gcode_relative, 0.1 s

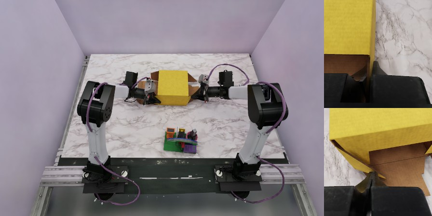R 402 -134 52, 21 91 -36, 97 -23 -2, 0. L 378 56 47, -5 -96 -27, -100 5 0, 2. Camera -107 49 848, 48 -1 -88, -1 -100 0

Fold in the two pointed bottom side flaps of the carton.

T1 G91 G1 X-1.2 Y-2.7 Z-0.3 A0.0 B0.1 C0.5 S0.0
T2 G91 G1 X0.0 Y0.0 Z0.0 A0.0 B0.0 C0.0 S0.0
